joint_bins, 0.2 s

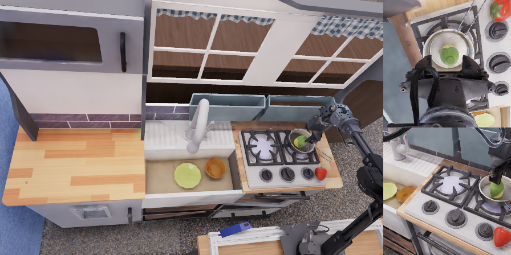R joints -11 19 2 -1 67 -88, 360 -75 93, 1 -3 -100, -97 24 -2, 49. Camera -11 497 814, 47 -19 -86, -8 -98 18

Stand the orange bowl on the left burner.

142 120 141 128 112 139 253
